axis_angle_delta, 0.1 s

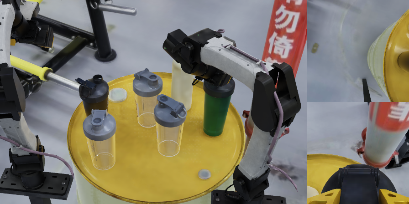R 288 -201 243, 63 -46 -63, -59 -81 1, 32. L 271 357 310, 47 0 -88, 0 -100 0, 94. Camera -702 -127 1043, 72 9 -69, 12 -99 0

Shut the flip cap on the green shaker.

right position: -0.8 0.3 -1.7; rotation: -0.65 -0.76 -0.07 7.6; gripper: 2.6
left position: 0.0 0.0 0.0
